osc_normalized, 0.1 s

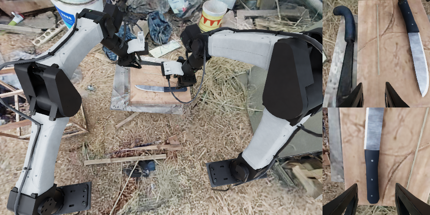R 381 -156 267, 8 30 -95, 100 0 8, 53. L 481 0 291, 0 -57 -82, -99 10 -7, 31. Camera 43 -10 797, 39 -10 -92, -14 -99 5

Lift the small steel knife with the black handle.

[0.000, 0.000, 0.000, 0.000, 0.000, 0.000, -0.05, 0.000, -0.003, -0.002, 0.000, 0.000, 0.000, 0.38]
